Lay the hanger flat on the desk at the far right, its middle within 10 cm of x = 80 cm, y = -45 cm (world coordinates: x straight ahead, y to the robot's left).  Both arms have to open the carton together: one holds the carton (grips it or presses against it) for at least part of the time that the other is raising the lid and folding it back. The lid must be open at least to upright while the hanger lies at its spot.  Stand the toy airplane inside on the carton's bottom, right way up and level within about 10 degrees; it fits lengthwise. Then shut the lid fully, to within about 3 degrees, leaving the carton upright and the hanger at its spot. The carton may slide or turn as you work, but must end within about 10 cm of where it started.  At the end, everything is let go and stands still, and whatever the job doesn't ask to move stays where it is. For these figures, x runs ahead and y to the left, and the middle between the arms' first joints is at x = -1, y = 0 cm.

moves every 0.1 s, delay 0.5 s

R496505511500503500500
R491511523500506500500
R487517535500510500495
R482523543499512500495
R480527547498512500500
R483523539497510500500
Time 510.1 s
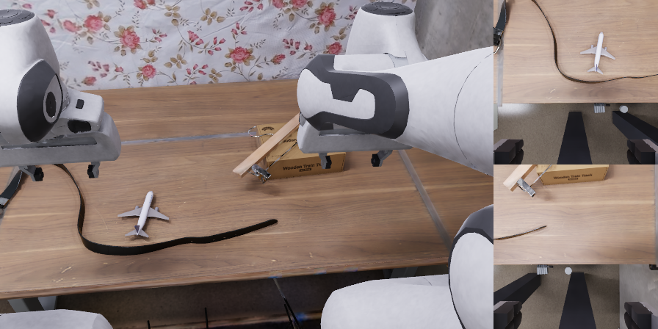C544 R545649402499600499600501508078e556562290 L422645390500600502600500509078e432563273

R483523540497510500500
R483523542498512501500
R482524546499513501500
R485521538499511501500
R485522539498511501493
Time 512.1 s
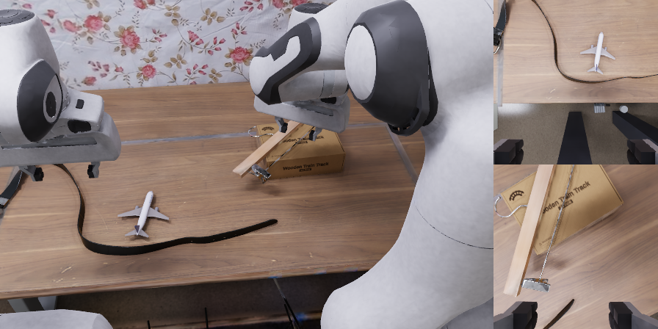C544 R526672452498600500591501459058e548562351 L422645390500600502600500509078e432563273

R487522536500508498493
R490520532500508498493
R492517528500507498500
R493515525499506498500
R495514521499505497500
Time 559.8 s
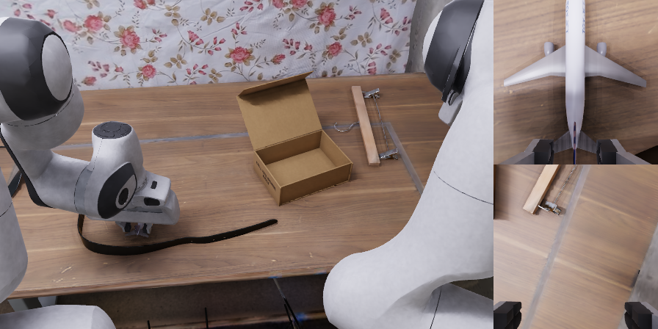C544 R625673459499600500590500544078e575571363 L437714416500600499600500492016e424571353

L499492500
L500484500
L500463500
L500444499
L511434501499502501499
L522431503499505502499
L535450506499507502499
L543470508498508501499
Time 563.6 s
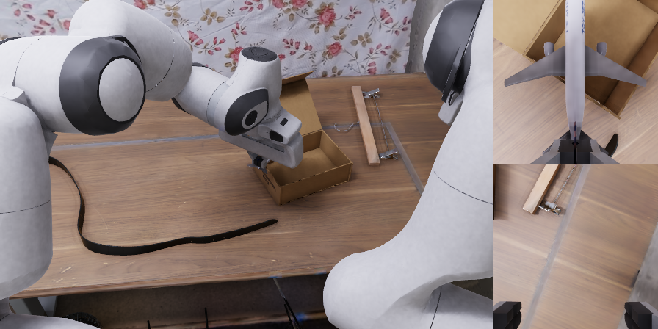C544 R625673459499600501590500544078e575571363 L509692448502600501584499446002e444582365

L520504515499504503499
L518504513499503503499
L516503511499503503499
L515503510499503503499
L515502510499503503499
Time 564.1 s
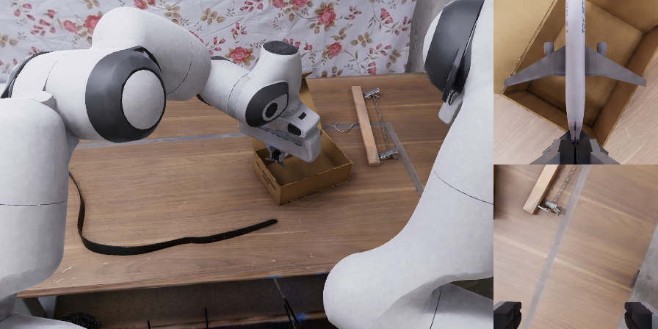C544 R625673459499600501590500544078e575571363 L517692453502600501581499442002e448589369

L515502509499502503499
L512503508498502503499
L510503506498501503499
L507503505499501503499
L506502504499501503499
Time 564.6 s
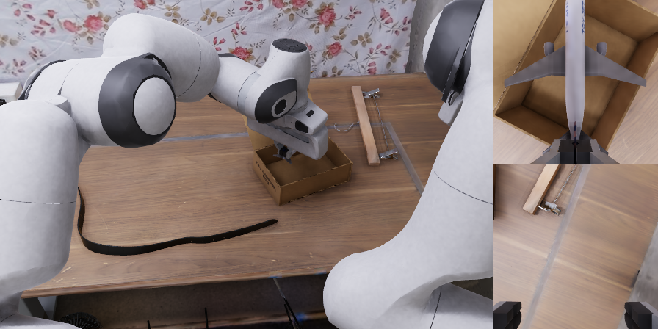C544 R625673459499600501590500544078e575571363 L521693456502600501579499439002e451593372

L506502503499501503499
L506501503499501503499
L506501503
L505500503
L502499503
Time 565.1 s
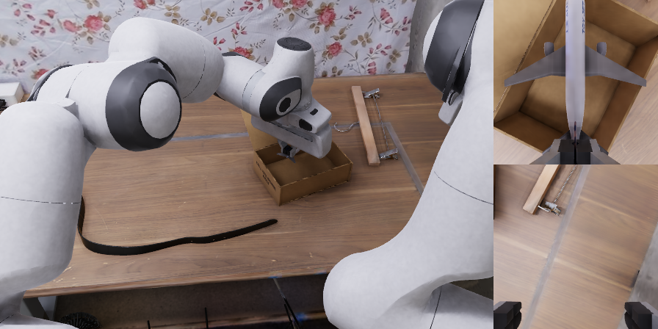C544 R625673459499600501590500544078e575571363 L523693458502600501579499439002e453595373

L500499502
L499499501
hold
hold
hold
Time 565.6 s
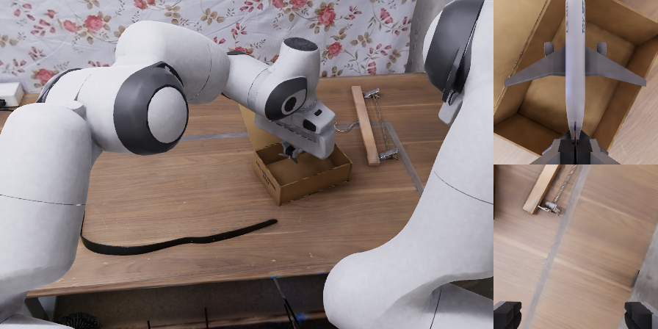C544 R625673459499600501590500544078e575571363 L525693458500600500578500438002e454597373

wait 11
L500505498
L501510498
L502522499
L503532500
L503528502
L504530504
L503528506503498499499
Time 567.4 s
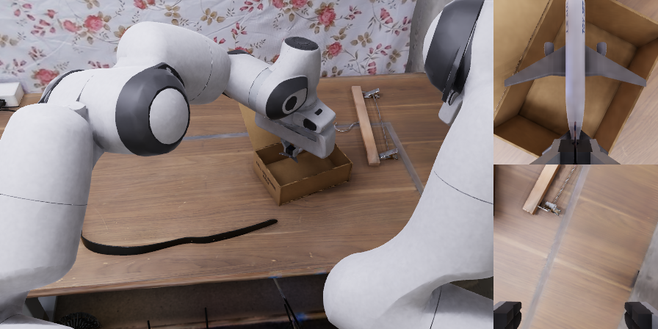C544 R625673459499600501590500544078e575571363 L525694458499600499578500438002e455598374

L503526507503498499499
L503523507503498499499
L504516507503498499499
L504514508503498499499
L504512508503498499499
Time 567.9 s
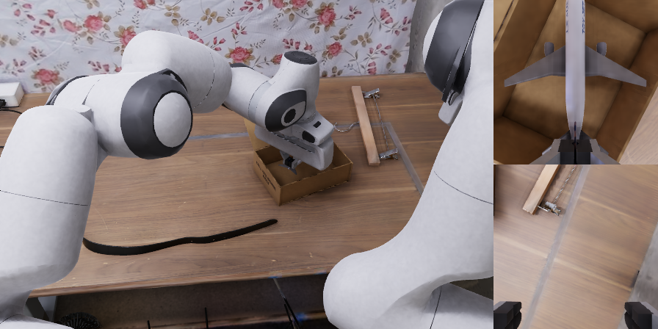C544 R625673459499600501590500544078e575571363 L525703457499600497578499437002e455601375

L504512509503498499499
L505513509503498500499
L505514509503498500499
L505515509504498499499
L505512510504498499499
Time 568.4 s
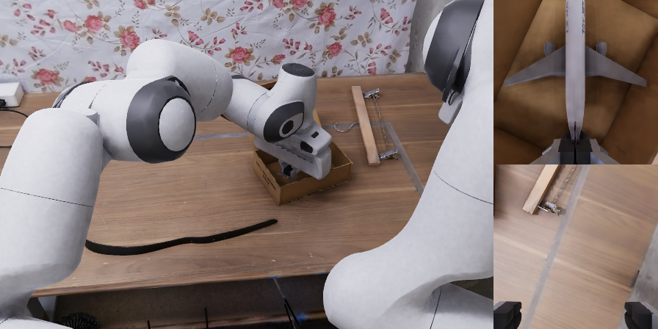C544 R625673459499600501590500544078e575571363 L524709456499600497578498437002e456604376

L505509510504498499499
L504506510503498500499
L505504510503498500499
L505503509503498500499
L504504509503498500499
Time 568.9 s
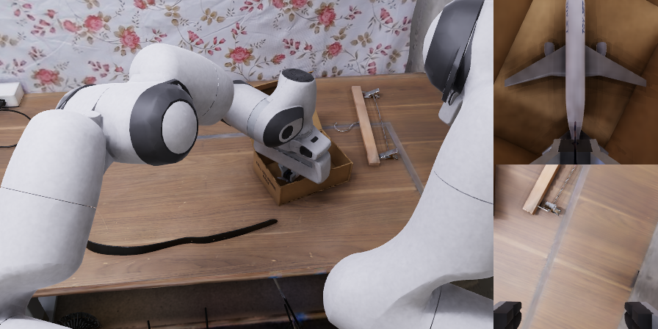C544 R625673459499600501590500544078e575571363 L525712456499600497578498437002e456606377

L504504507503498499499
L503503505
L502502503
hold
hold
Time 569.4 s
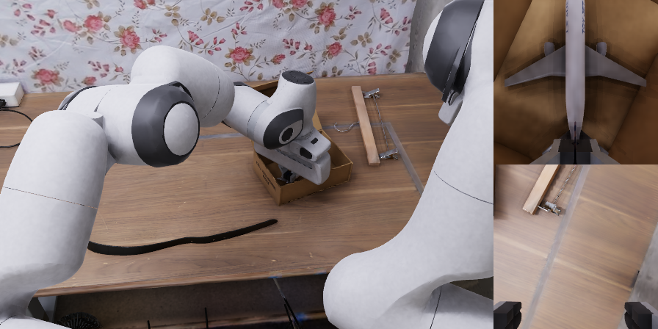C544 R625673459499600501590500544078e575571363 L525713457499600498578499437002e457607377

hold
hold
hold
L499500499499500500516
L499500499499500500516
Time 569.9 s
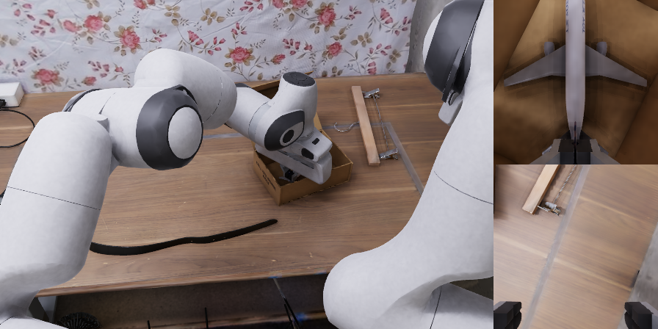C544 R625673459499600501590500544078e575571363 L526714458500600500579500438002e457608377

L499500499499500500514
hold
hold
hold
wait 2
R488499505499500499495 L499489499
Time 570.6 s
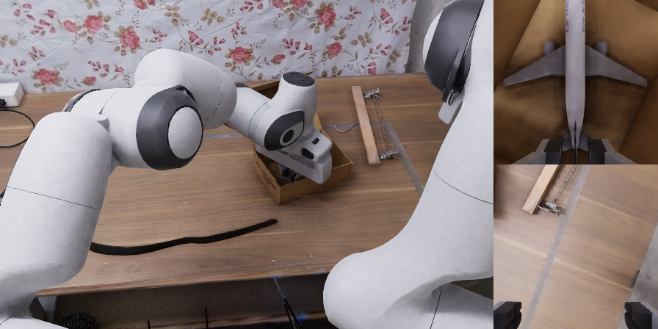C544 R625673459499600501590500544078e575571363 L526714458500600500579500438017e457608377

R475497510499500500495 L499479499
R463495514500500500492 L499466499
R455493517500500500494 L499455497
R453491516 L498448495
R463491511500500499505 L498456494
R465490510500500500491 L491459488498499500507
R464489509500501500491 L484462482498498500507
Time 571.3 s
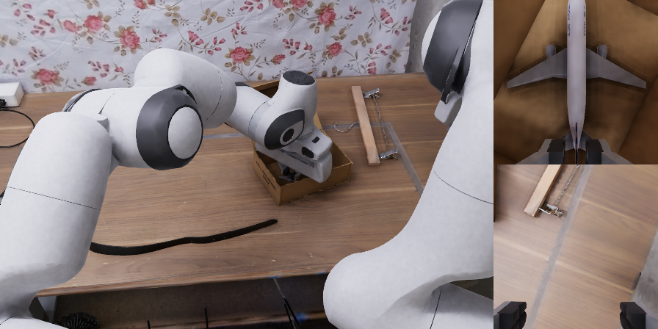C544 R622673461500600501590500544069e575571363 L526712459500600501579500438015e457607377

R460489511 L477462477497498500500
R466490508 L478469476497498500500
R464490509499500500491 L471473471497496501511
R462489509499500500491 L465479466497495501511
R458489511 L459482461497493500506
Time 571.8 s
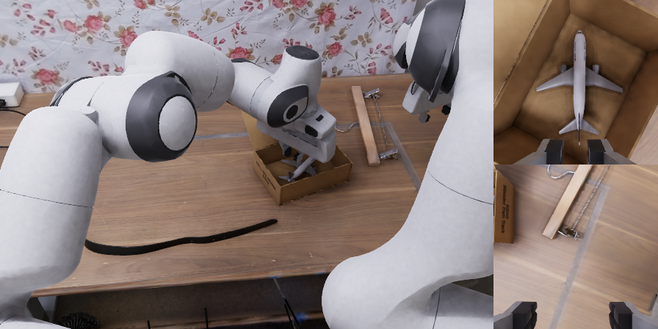C544 R605672468499600501590500544053e570571365 L526696461500600502580501440021e455599374

R465490507 L465485465498494500500
R464490508498500500492 L463485464499493499509
R463490509498500500492 L463485463500492499509
R460490511 L460485460500492499507
R467491508 L466487465500493499500
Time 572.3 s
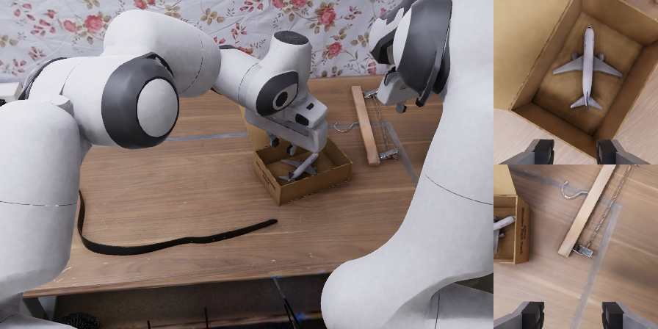C544 R591670474499600503590499544047e567571366 L517688456499600500582501443032e450589369

R465493510497500500491 L464487464500493499510
R464494511497501500491 L462487463501492499510
R459494514 L459486461501492499506
R466495512 L465488466501493499500
R465495513498500500491 L464487465501493499510
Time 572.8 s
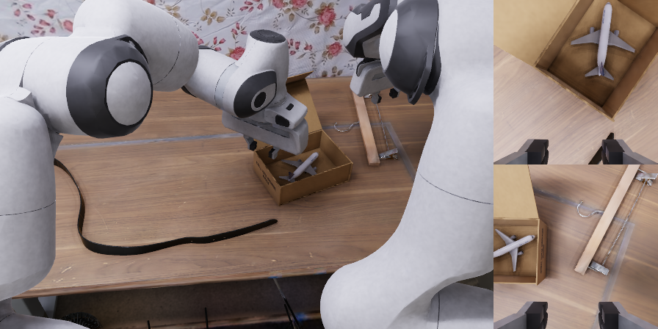C544 R578667478499600504590499544039e563571367 L506685449499600499586500449040e445580362

R464495514498500500491 L463488464501493499510
R460494515 L459488461501492499506
R467496512 L465490466501494499500
R465495513497500499492 L464489465501494499509
R463495514497500499492 L462488464501494499510
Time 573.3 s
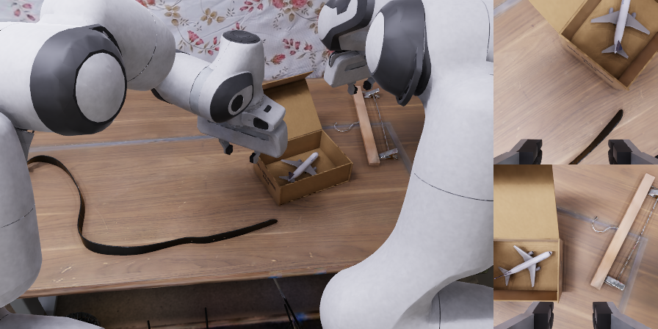C544 R563665483499600504590499543020e559572369 L493680441499600499590500457053e440571352

R459494517 L458488462501494499506
R466496514 L464490467501496499500
R464497515498500500494 L462490467502495500510
R463498516498500500494 L461490466502495500510
R459497518498500500505 L457490464501494499506
